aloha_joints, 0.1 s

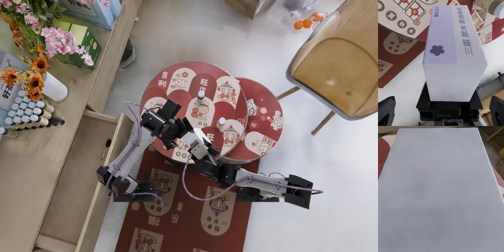R joints 74 75 43 -9 41 4, 200 -10 181, 79 36 -50, 58 -72 38, 54. L joints -36 92 95 -80 29 -73, 212 54 258, -13 -51 -85, 57 -74 36, 88. Camera 6 31 1262, 25 0 -97, 0 -100 0
[-0.631, 1.614, 1.660, -1.388, 0.508, -1.270, 0.98, 1.290, 1.317, 0.758, -0.165, 0.712, 0.074, 0.61]

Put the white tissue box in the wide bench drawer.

[-0.657, 1.630, 1.676, -1.355, 0.498, -1.311, 0.99, 1.290, 1.317, 0.758, -0.165, 0.713, 0.074, 0.16]
